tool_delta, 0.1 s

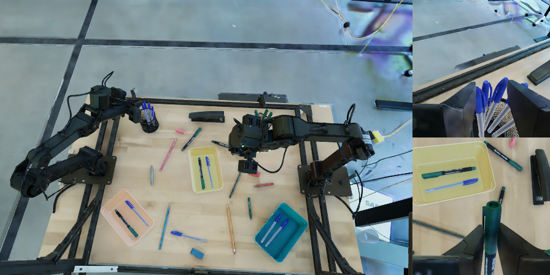R 124 781 332, -34 89 29, 11 -27 96, 10. L -279 870 564, 60 50 63, 78 -19 -59, 27. Camera 1039, 1 91 42, 100 -1 0

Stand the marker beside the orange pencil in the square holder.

R454567489492506550490 L500500500500500500499
